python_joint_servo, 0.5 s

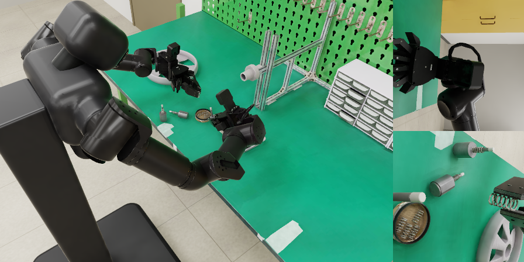R joints -42 -24 53 -62 -12 -4 62, 506 -7 103, -4 84 -54, 98 13 13, 21. L joints -34 44 -54 -78 52 -11 -56, 487 82 204, 11 -99 -8, -99 -11 6, 11. Camera -158 -785 1059, 42 57 -71, 81 -59 0
right.servo_j([-0.730, -0.419, 0.932, -1.087, -0.213, -0.076, 1.087])
right.gripper.move(0.021)
left.servo_j([-0.596, 0.764, -0.938, -1.359, 0.906, -0.198, -0.976])
left.gripper.move(0.011)

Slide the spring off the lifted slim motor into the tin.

right.servo_j([-0.892, -0.386, 1.002, -0.840, -0.040, -0.357, 1.150])
right.gripper.move(0.000)
left.servo_j([-0.550, 0.904, -0.914, -1.590, 0.889, 0.070, -0.725])
left.gripper.move(0.000)
